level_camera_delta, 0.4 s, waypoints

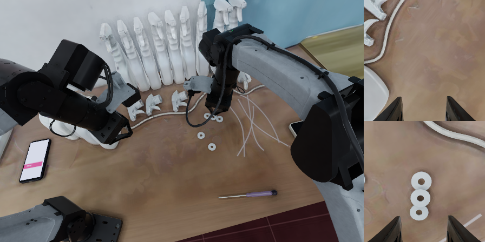R 61 491 346, -12 99 5, 26 -1 97, 41. L -187 394 227, 22 95 24, 76 -2 -65, 40. Camera 552, -8 85 52, 100 9 0

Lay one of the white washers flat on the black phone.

R501508498498501500499 L499498499501499500499
